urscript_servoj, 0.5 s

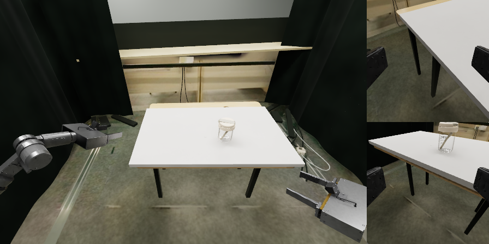R joints 79 -45 -76 -113 96 43 -48, 406 -384 97, 75 60 -26, 63 -78 1, 94. L joints -115 -57 124 -113 -30 50 -14, 684 336 120, 75 -47 -46, -53 -85 -1, 94. Torso joints 29. Base. Camera 52 0 624, 81 0 -59, -1 -100 -2
servoj([1.3770, -0.7850, -1.3295, -1.9717, 1.6725, 0.7506, -0.8459]) # right
rq_move(0) # right
servoj([-2.0052, -0.9920, 2.1652, -1.9734, -0.5246, 0.8782, -0.2465]) # left
rq_move(0) # left
set_torso([0.029])
set_base([0.000, 0.000, 0.0000])

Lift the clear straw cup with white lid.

set_base([0.023, 0.010, 0.0000])
